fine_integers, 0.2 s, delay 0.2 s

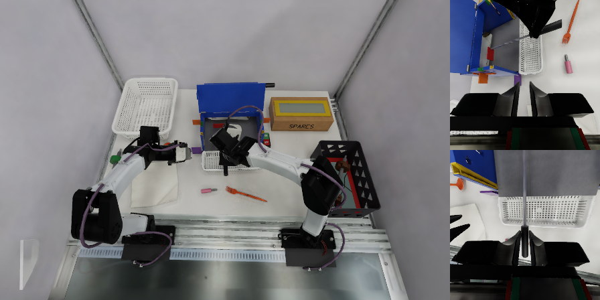R 280 15 117, 55 17 -82, 7 -98 -16, 17. L 290 162 137, 27 -83 -48, -91 -6 -41, 20. Camera -171 2 960, 51 2 -86, 3 -100 0
28028,1521,11723,-28360,-248,-8663,1744,28993,16153,13730,15596,-18503,13250,2007

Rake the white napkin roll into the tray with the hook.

29078,1591,11290,-28368,-201,-8614,0,28982,16131,13746,15571,-18499,13266,2014
